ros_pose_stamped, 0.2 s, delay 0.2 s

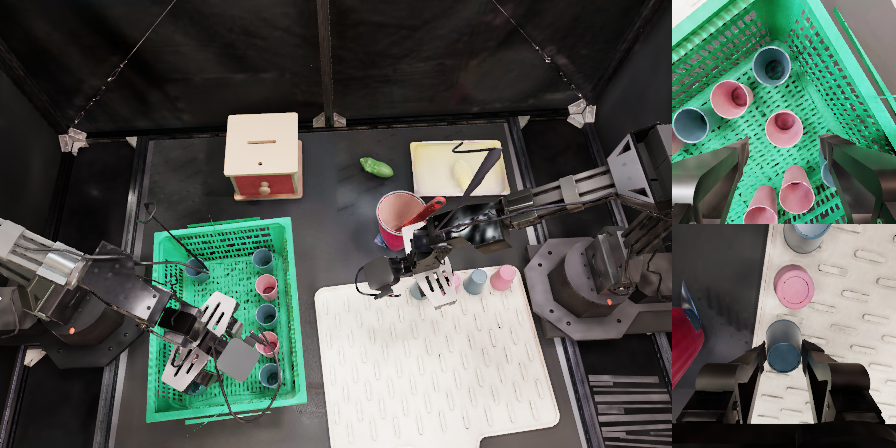R 13 -163 62, 0 -1 -100, -96 -26 0, 31. L -118 190 118, -9 -20 -98, -86 51 -2, 52. Camera -305 1 968, 45 0 -90, -5 -100 -2
right_pose: {position: {x: 0.0125, y: -0.1630, z: 0.0624}, orientation: {x: 0.795, y: -0.606, z: 0.004, w: 0.001}}
right_gripper: {position: 0.0310}
left_pose: {position: {x: -0.1181, y: 0.1895, z: 0.1185}, orientation: {x: 0.492, y: -0.864, z: 0.065, w: 0.089}}
left_gripper: {position: 0.0522}

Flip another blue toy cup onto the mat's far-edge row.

right_pose: {position: {x: 0.0129, y: -0.1629, z: 0.0507}, orientation: {x: 0.795, y: -0.606, z: 0.014, w: 0.014}}
right_gripper: {position: 0.0449}
left_pose: {position: {x: -0.1184, y: 0.1892, z: 0.0578}, orientation: {x: 0.495, y: -0.869, z: 0.008, w: 0.011}}
left_gripper: {position: 0.0528}
